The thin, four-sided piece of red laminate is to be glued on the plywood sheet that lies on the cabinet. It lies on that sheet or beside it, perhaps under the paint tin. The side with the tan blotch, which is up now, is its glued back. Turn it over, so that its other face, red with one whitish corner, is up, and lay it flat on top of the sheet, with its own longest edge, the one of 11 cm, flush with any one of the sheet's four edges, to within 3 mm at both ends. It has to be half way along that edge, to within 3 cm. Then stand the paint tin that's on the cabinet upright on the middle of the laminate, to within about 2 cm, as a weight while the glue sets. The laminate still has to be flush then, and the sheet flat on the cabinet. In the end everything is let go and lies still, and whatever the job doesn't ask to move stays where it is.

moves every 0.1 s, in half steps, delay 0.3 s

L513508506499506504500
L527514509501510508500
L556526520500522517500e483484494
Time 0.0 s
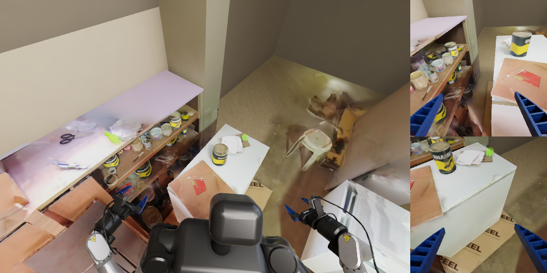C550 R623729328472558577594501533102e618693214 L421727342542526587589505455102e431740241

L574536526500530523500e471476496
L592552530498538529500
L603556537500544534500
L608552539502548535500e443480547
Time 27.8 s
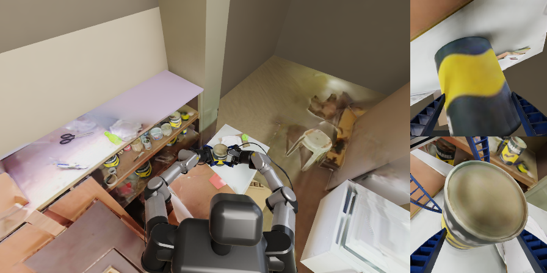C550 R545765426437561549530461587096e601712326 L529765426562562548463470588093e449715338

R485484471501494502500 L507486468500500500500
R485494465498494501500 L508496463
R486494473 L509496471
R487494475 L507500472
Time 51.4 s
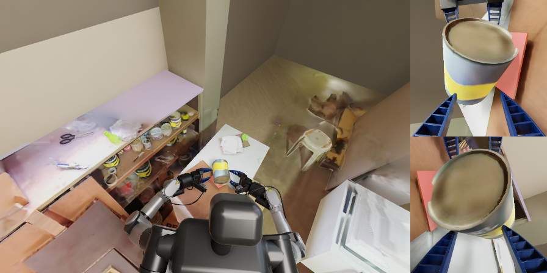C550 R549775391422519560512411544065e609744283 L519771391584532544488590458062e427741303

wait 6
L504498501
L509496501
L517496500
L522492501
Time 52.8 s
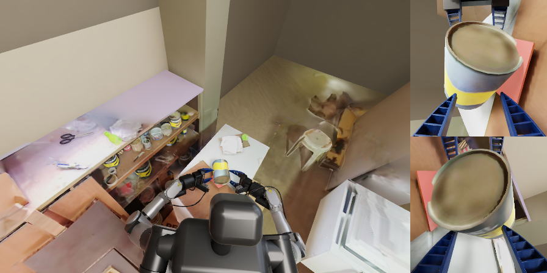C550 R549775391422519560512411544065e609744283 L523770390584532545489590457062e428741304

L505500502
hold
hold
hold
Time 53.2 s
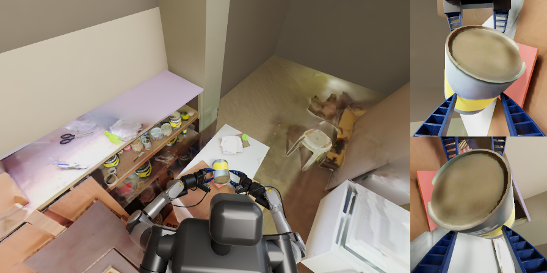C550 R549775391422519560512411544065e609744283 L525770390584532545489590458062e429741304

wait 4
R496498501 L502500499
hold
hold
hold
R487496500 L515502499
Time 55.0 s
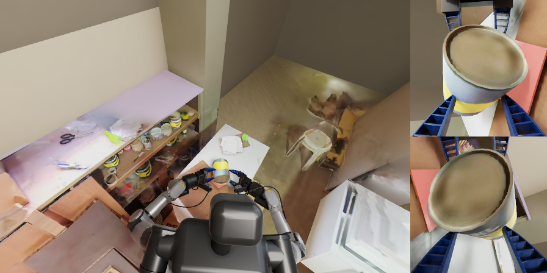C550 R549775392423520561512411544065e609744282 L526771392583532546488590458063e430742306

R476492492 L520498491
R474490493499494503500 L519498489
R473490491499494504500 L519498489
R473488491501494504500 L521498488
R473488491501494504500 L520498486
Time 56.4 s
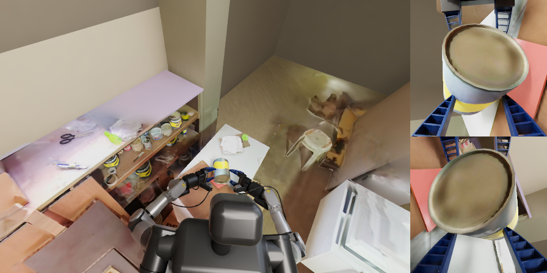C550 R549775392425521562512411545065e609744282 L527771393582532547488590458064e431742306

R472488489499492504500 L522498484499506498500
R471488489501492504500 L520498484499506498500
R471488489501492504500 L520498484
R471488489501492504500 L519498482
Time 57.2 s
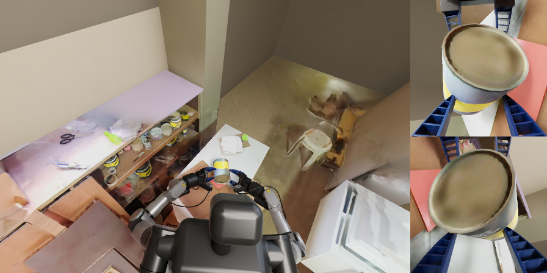C550 R549775392425521562512411545066e609744282 L527771393582532547488590458064e430741306

R471458491502494506500 L524468485501506497500
R472456493502494506500 L523466487501504497506
R471464491502492506500 L524472485501506497500
R474470493503492503500 L524476483501506496500
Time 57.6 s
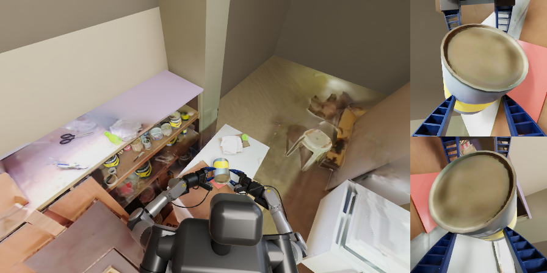C550 R549773392424522562512411545066e611743282 L527769393582533547488589457063e429740307

R476474494503494503500 L522476479501508496500
R477476496503496503495 L523480481501508496500
R475478494502494506495 L520484486499504496500
R474480493502494506500 L522488485
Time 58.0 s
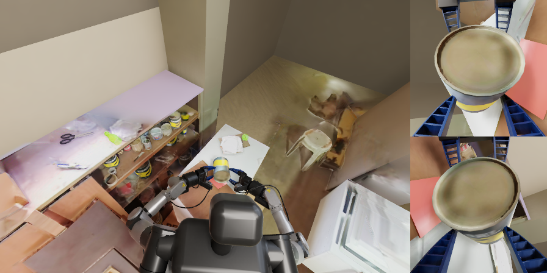C550 R548770392424522561511411545067e612742282 L526767392582533547488590457062e428739307

R475482494502494506506 L522488485501506497500
R475482494501494504500 L522488485501506497500
R475480494501494504500 L522488485501506496500
R474480493502494506500 L520488486501504496500
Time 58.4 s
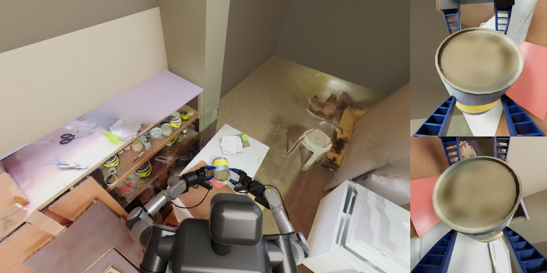C550 R548770392424521561511411545066e612742282 L526766392582534547488590457062e428739308

R474480493504494505500 L521488488
R474480493502494506500 L520488486499504496500
R474482493502494506500 L522488485499506496500
R474482493502494506500 L522488485501506496500
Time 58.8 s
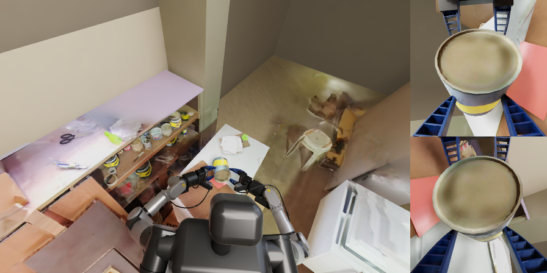C550 R548770392424521561511411545065e612742282 L526766392582533547488590457062e428739308

R474482493502494506500 L522488485501504496500
R474482493501494504500 L520488486499504496500
R474482493501494504500 L522488484499506496500
R474482493502494506500 L522488484499506496500
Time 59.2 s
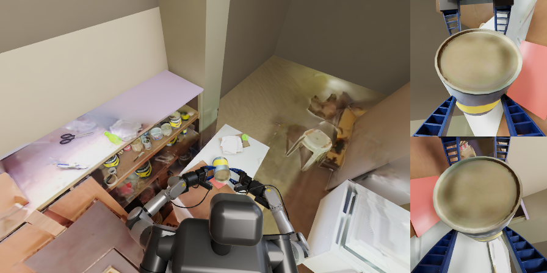C550 R548770392424521562511411545065e612742282 L526766393582533547488590457062e428739308

R474482493502494506500 L522488485501504496500
R474482493501494504500 L522490485501504496500
R474482493501494504500 L522490485499506496500
R474482493502494506500 L522490484499506496500
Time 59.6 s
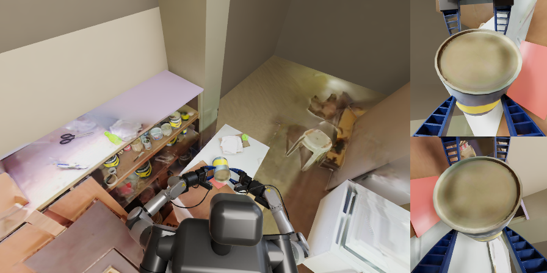C550 R548770392424521562511411545065e612742282 L526766392582534547488590457062e428739308

R474482493502494506500 L520490486499504496500
R473482491502494506500 L520490486499504496500
R473484491501494504500 L522490484499504496500
R473484491501494504500 L522490484499504496506
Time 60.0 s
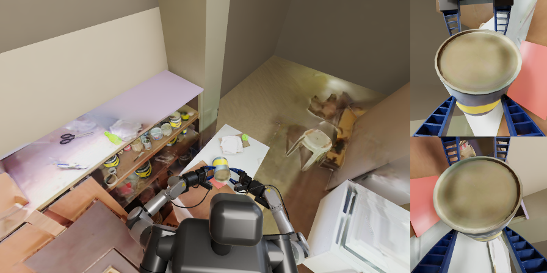C550 R548770392424521562511411545065e612742282 L526766393582533547488590457062e428739308

R473482491502492506500 L522490484501506496500
R473484491502492506500 L522490484501506496500
R471484491499494504500 L522492485499504496500
R471482491499494504500 L520490486
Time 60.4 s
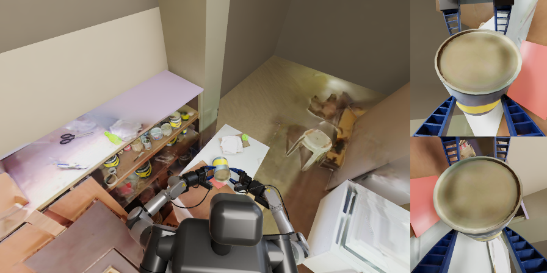C550 R548770392424521562511411544065e612742282 L526766392582533547488590458062e428739308

R469474492499492503500 L526484484494504496500
R469466490495492504500 L527476486492504495500
R467454491488490502500 L526464484485504495500
R465442492482488502500 L525452487481502494500
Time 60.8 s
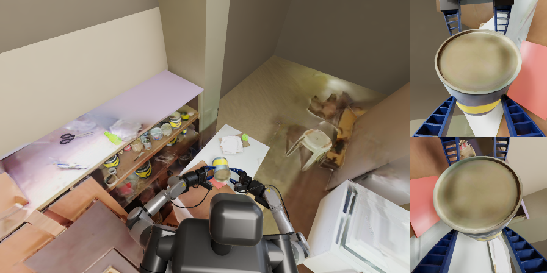C550 R548770392425522562512412546064e613741282 L526766393582534547488589457062e428739308

R463432492482486502500 L525444487480502492500
R461432491481486501500 L524444485478502491500
R457436488479488501500 L520448480478502491500
R454438485479488501500 L517450477478502491500
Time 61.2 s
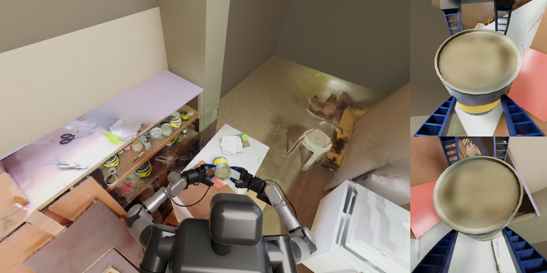C550 R549764392424532556510420559064e620733287 L527761393581539543491582443061e427736311

R452446479480488503500 L516458473476502492500
R452450479480488503500 L513462472477500489500
R455458482487488505500 L516468475484502491500
R459464487493490505500 L520472480490504491500
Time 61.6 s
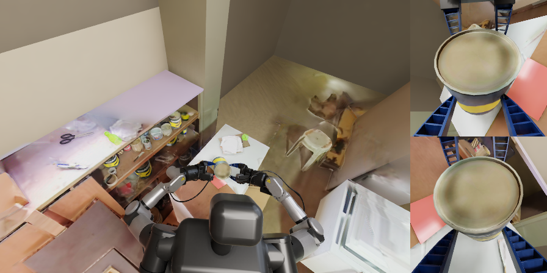C550 R547758391423544547506432573064e625724294 L525756391580545538495570428061e426732314

R449464482490490508500e493488526 L517480483493504494500
R452460490499490509500 L512480493498502494500
R450466486498492511500e494496513 L527478486497504492500e511508502
R455468489501492508500e496494512 L526480489499504492500
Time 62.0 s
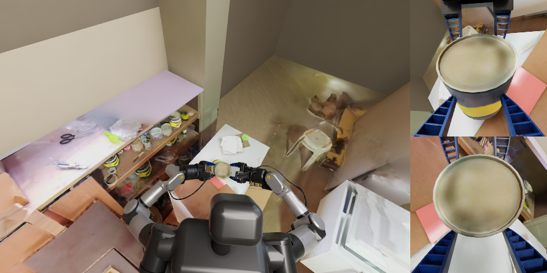C550 R546757390424550541502438579064e626720298 L524754389581547535497563422060e425730315

R462472488501494508500 L531480486499504492500
R461472487502494510500 L531480485499504492500
R461472487502492510500 L531478485501506491500
R461472487502492510500 L532478482501506491500
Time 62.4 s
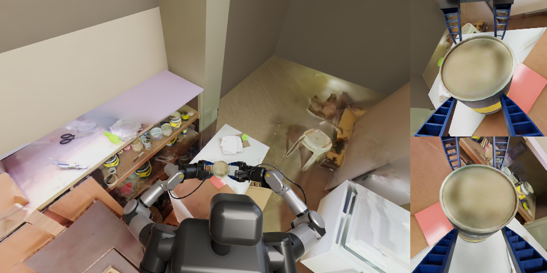C550 R545756390423550540503440580063e626719299 L523754390580548535497562421060e425731315

R462472488501494508500 L532478482501506491500
R461474487501494508500 L532478482501506491500
R461472487501492508500 L532478482501506491500
R462472488502492510500 L532478482501506491500
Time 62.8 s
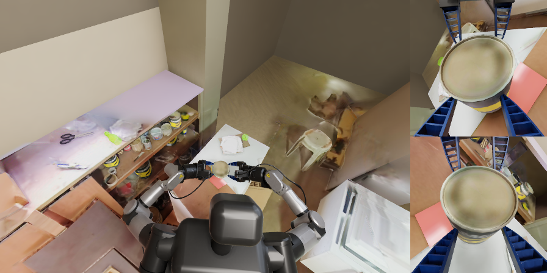C550 R545756390423550540503440580063e626719299 L523754390580548535497562421060e425731315

R462472488502494510500 L532478482501506491500
R461474487502494510500 L532478482499506492500
R461474487501494508500 L532478482499506492500
R462472488501494508500 L532478482501506491500
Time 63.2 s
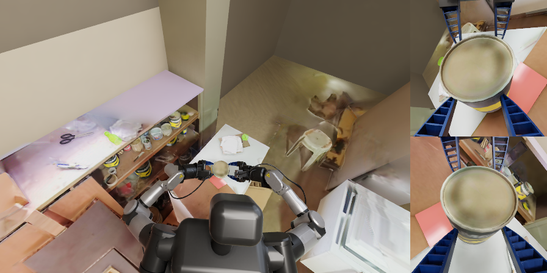C550 R545756390423550540503440580063e626719300 L523754390580548535498562422060e425731315

R462472488502492510500 L532478482501506491500
R462472488502492510500 L532478482501506491500
R462474488502494510500 L532478482501506491500
R462474488501494508500 L532478482499506492500
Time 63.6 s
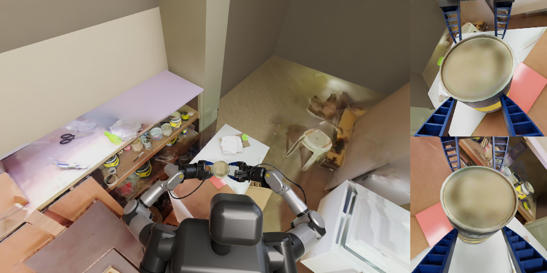C550 R545756390423550540503440580064e626719300 L523754390580548535497562421060e425731315

R462474488501494508500 L532478482499506492500
R462472488503494509500 L532478482501506491500
R462472488503494509500 L532476482501506491500
R462472488501494508500 L532476482501506491500
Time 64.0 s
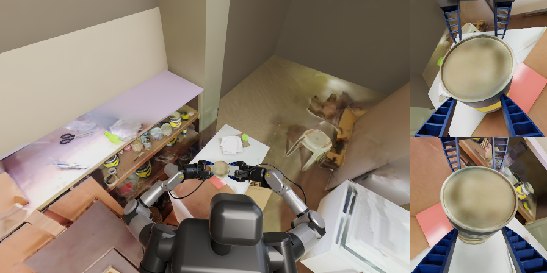C550 R545756390423550540503440580064e626719300 L523754390580548535498562421060e425731315

R462472488501492508500 L532478482499506492500
R462472488503492509500 L532478482499506492500
R462472488503494509500 L532476482501506491500
R462474488502494510500 L532476482501506491500
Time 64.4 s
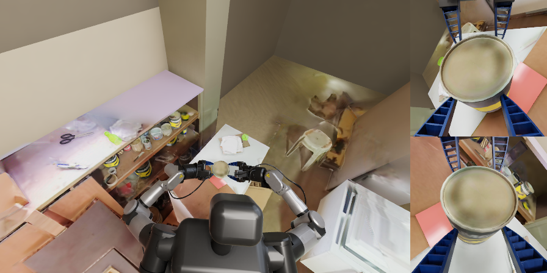C550 R545756390423550540503440580064e626719300 L523754390580548535497562421060e425731315

R462474488502494510500 L532476482501506491500
R464474488502494510500 L532476482501506491500
R462476490501494508500 L531482486499506492500
R465478492499494509500 L530486489499506492500
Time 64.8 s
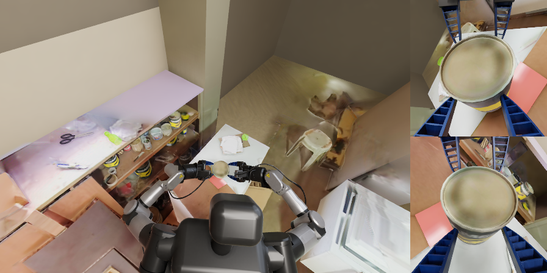C550 R545756390423550540502440580064e626719300 L523754390580548535497562421060e425731315

R467480497497494510500 L526488495497506492500
R468484501497494510500 L522490496495506493500
R470486507493494509500 L518494504493504494500
R474488511490494508500 L519496510489504493500
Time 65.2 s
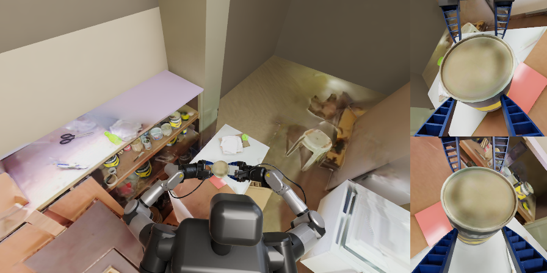C550 R545756390423550540502440580064e625719301 L523755391581548535497561421060e426731316

R476492515489496506500 L517500513487504494500
R478494515489496506500 L514502514488504496500
R472498517486496507500e469500537 L518508515486504497500e530498525
R476500515489496504500 L516508513489502498500
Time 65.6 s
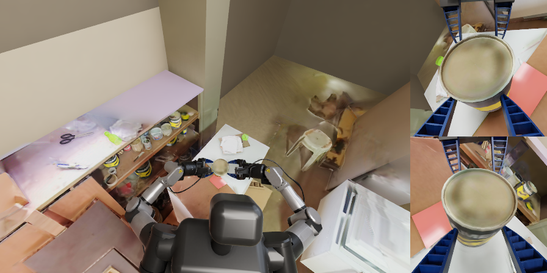C550 R545756393422551537503444583063e623718304 L523755394581548532498558419060e428730318

R471506508487494505500e470500534 L520514508487504498500e529500521
R473506508489496504500 L519514506489504500500
R476504498492494503500 L519510493491506499500
R477504496492494503500 L517510494491506499500
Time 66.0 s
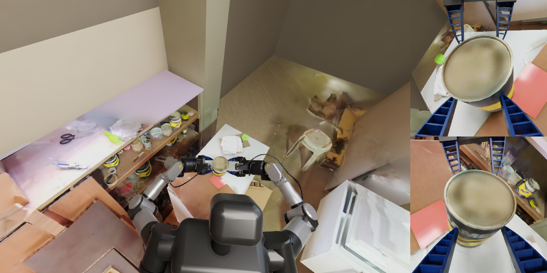C550 R545756398422552534504450586063e620717309 L522755399582549530500552415059e431729322

R477506496491494505500 L517512494491504499500
R477506496491494505500 L516512492491504499500
R479506495492494503500 L516512492491504499500
R478506493492494503500 L516512492493506498500
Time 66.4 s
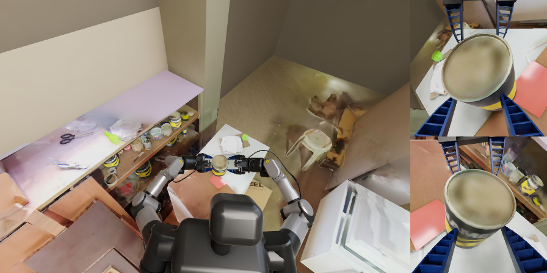C550 R545757401421553532505454588063e616716313 L522756402582551527499548412060e434727325

R479506490494494502500 L515510488496506499500
R479506490494494502500 L514510486494504500500
R479506490494494502500 L513510489494504500500
R482508492494496502500 L513512489494506500500
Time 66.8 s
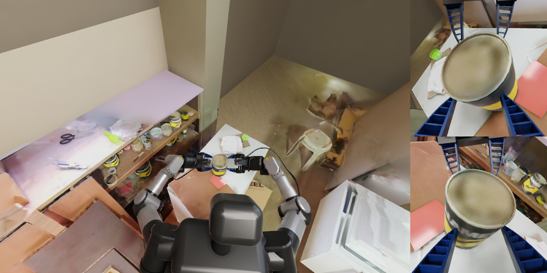C550 R545758402421554530505457590063e613716316 L522757404582551526500545411060e436727327

R482508492494496502500 L513512489494506500500
R482508492494494502500 L513512489494504500500
R482508492494494502500 L513514489494504500500
R482508492494496502500 L514514491494504500500
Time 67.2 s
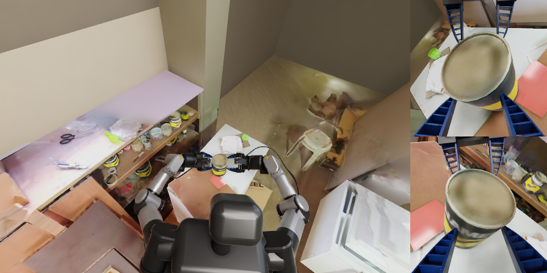C550 R545758403421554528505459591064e612715318 L522758404582552524499543410060e438726328

R481506490496496501500 L513512489496504499500
R481506488496494501500 L512512487496504499500
R479508490494494502500 L513514489494504500500
R479508490494494502500 L513514489494504500500
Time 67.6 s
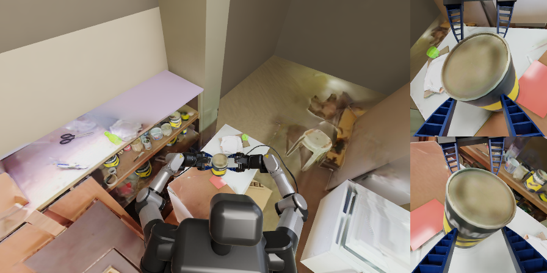C550 R546759404421555528505461592064e610714319 L523758405582552523499541409060e439725329

R479508490494494502500 L511514490494504500500
R479506489495494504500 L511514490494504500500
R478506487497494503500 L512512487496504501500
R480504486496494501500 L512510487
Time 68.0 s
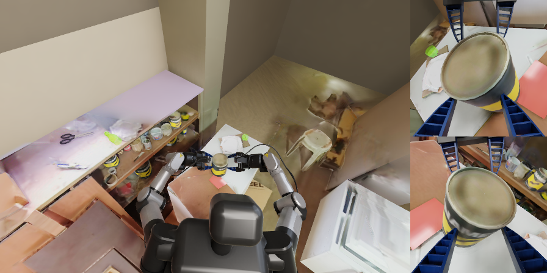C550 R546760405421555526505463593064e609714321 L523759406582552522500539408060e440725330

R480504486496494501500 L512510487
R480504486497494503500 L512508485
R482504485 L512508485
R482504485 L512508485
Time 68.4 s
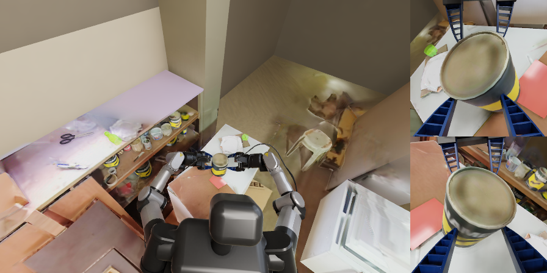C550 R546760405421555526505464593064e608713321 L523760406582553522500539408060e441725330

R480504486 L512508485
R480504486 L512508485
R480504486 L512508485
R480504486 L512508485
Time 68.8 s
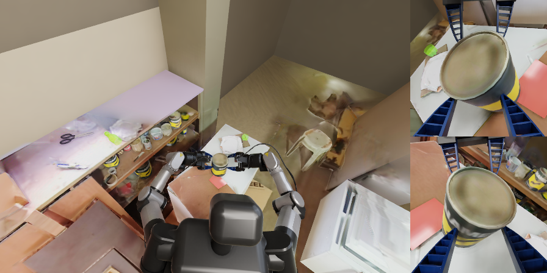C550 R546760405421555526505464593064e607713322 L523760406582553522500539408060e441724330

R482504485 L512508485
R482504485 L512508485
R480504486 L512508485
R482504485 L510510486496504499500
R482506485496496501514 L510512486494506500514
R481508483494496500500 L512512487494506502500
R480510486493496498505 L517512487492504503507
R479510489493498498500 L519510489491504503500
R476512487491498499506 L519512487491506505509
R473514484492496501507 L520514486491506505509
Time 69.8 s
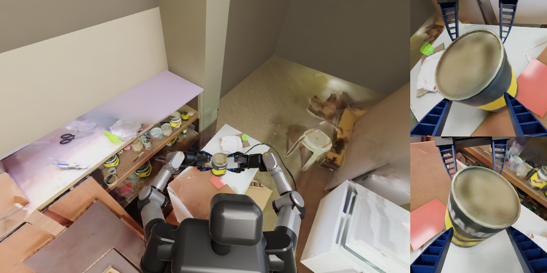C550 R546761405421556525505466594078e607713322 L523761406581555520499536407073e443724331

R473512484494494500500 L520514484492506503505
R472510482494494500508 L520510484494506502509
R468508482492494501507 L520510484492506503508
R470508481494494502500 L520510484492506501505
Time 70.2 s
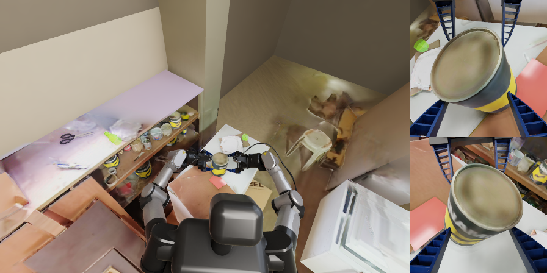C550 R546762406423559525507469595085e606713323 L524763407580558517497531405083e445722334

R468506482494492502500 L520508484494504500500
R467506480494492502500 L520506484496504499500
R467506480494492502505 L520506484496506501506
R458506477492492503506e488500507 L516508486494506502506
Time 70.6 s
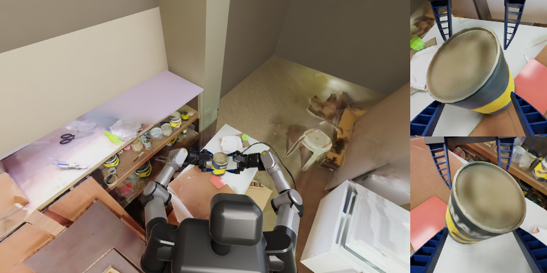C550 R546764406424560524508472596093e605712323 L525764407579560515497528404092e448720335

R461504480494492502500 L516508486494506502500
R470506481494492502500 L522504484496506499500
R470504481495492504500 L524504483496506499500
R456504478493492505500e484502508 L516508486494504502500
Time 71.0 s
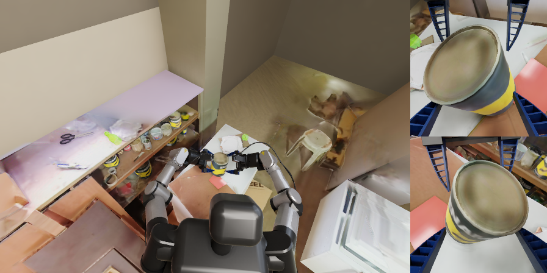C550 R545765406424561523507474596100e604711324 L525765407578562513496526403098e449719336

R463504480492494503500 L518508485494506502500
R445510473491492503500e478502510 L525512482492506503500e524494508
R451508477492490503500e482502509 L520506486494506502500
R460504478495490504500 L509506488
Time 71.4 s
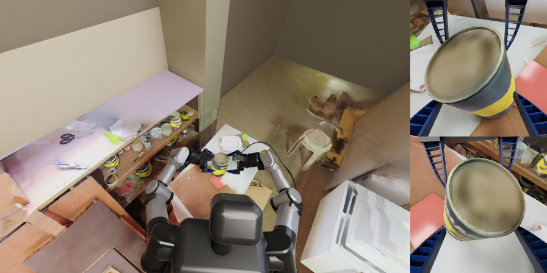C550 R545765406425562523508475596099e604711325 L526765406578562511495524403098e451719337

R445508473493490505500e481506507 L505502492
R459502481497492503500 L505502492
R472504481496492501500e492504503 L510500488
R472502482497494503500 L507500491
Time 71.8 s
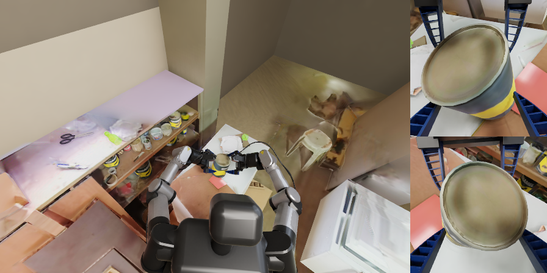C550 R543765405424562521508476597101e603711325 L527766406576564509493522403098e453717338

R477504483497494503500 L509500490
R477504485499494503500 L509500490
R479504484499494503500 L511500490
R479504484497494503500 L511500490
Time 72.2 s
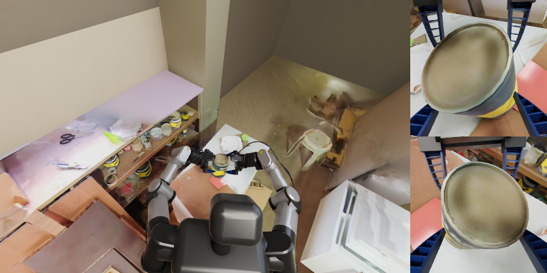C550 R543765405425562521507476597101e602711326 L527766406577564509493522403099e453717338

R479504484497494503500 L511500490
R479504484497494503500 L511500490
R479504484497494503500 L511500490
R479502484496494501500 L511500490
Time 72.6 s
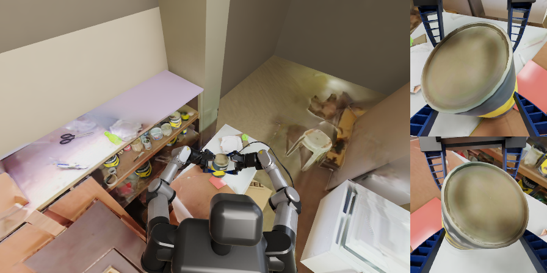C550 R542765405424562521507476597101e602711326 L527766406577564509493522403099e453717338

R479502484496494501500 L511500490
R479504484499494503500 L511498490
R479504484499494503500 L511498490
R479502484499494503500 L511500490
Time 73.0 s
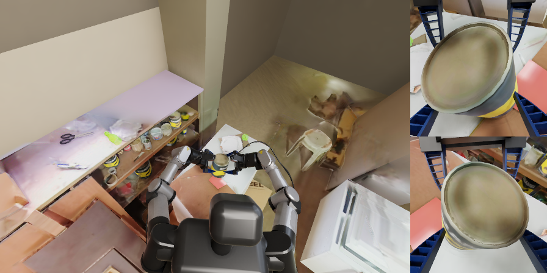C550 R542765405424562521507477597101e602711326 L527766406577564509493522403099e453717338

R479502484496494501500 L511500490
R479502484496494501500 L511498490
R479504484497494503500 L511498490
R479504484499494503500 L511498490
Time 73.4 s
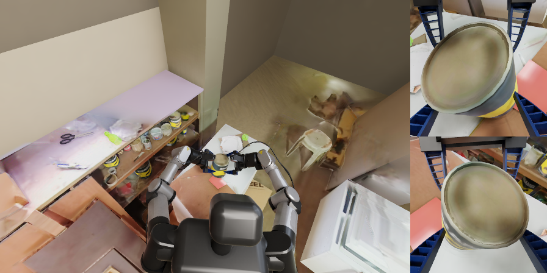C550 R542765405424562521507476597101e602711326 L527766406577564509493522403099e453717338

R479502484499494503500 L511498490
R479502484497494503500 L511498490
R479504484497494503500 L511500490
R479502484496496501500 L511500490
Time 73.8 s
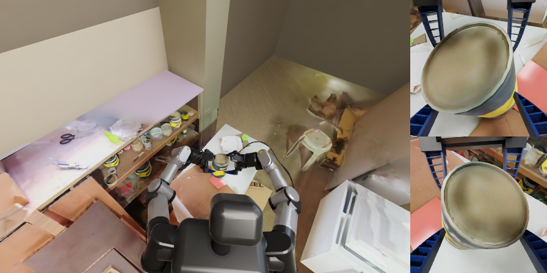C550 R542765405424562521507476597101e602711326 L527766406577564509493522403099e453717338

R479502484 L511498490
R481500483499494503500 L511496490
R481500483499494503486 L511496490499502498489
R482500485497494503487 L512496491499502498489
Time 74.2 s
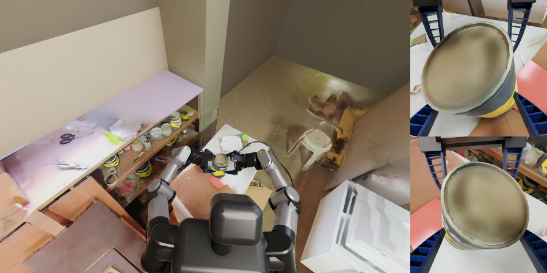C550 R542765405425562521507477597101e602711326 L527766406577564509493522403099e453717338

R482500485497494503487 L514496491499504498490
R480500486497494503490 L514498491
R480494486 L514492493
R480488486 L516484492
